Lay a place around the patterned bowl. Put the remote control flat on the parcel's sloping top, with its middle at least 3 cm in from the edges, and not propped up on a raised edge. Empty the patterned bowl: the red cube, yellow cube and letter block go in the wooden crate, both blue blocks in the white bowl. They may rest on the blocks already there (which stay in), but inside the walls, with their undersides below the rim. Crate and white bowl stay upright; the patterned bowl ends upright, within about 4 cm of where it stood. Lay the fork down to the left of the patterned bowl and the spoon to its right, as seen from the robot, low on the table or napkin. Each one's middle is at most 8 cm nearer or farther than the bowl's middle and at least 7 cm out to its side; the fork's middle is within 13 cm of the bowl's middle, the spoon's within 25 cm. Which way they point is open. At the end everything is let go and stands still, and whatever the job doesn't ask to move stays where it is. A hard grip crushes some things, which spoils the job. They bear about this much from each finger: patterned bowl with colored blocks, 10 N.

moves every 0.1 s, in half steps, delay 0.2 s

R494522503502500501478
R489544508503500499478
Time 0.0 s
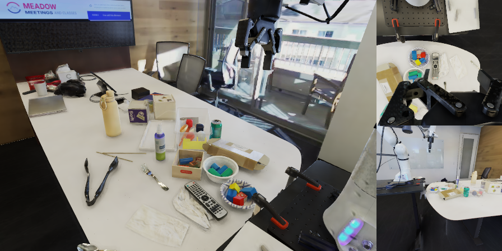C527 R547533385496597478421483441088e633456314

R482572513504500500481
R476588515505500498491
R474598516505500498500
R473598517505498498500
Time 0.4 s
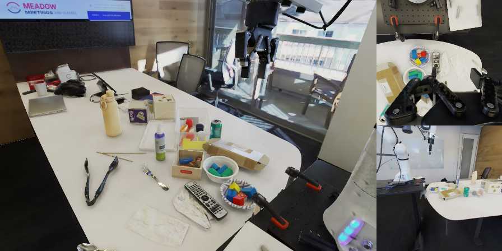C527 R546539387496598479420484442066e631455315

R471596517507498499500
R471596517507498499500
R471594517507498499500
R471594517507498499500
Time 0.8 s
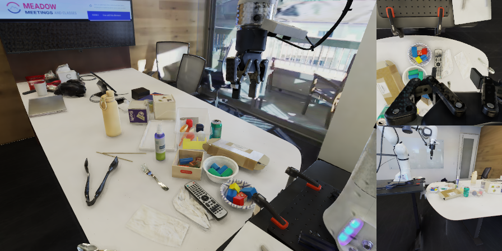C527 R543553389497598482420487441066e626452320

R473596517506500501500
R471596517506500501500
R472596515504500500500
R470596514505500498500
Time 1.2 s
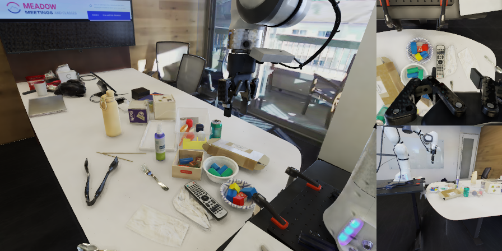C527 R539567392498599485420489441066e619450327

R469596516
R469598516505500498500
R469598516
R469600516505502498500
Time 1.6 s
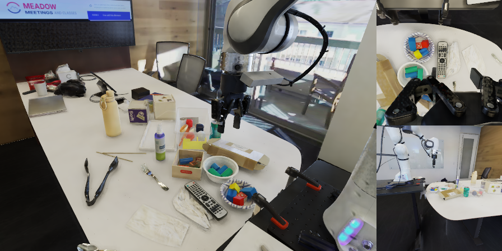C527 R536581394498599488420491440066e610449336

R471600517507502499500
R468598517507502499500
R470598518505502498500
R467598519505502498500
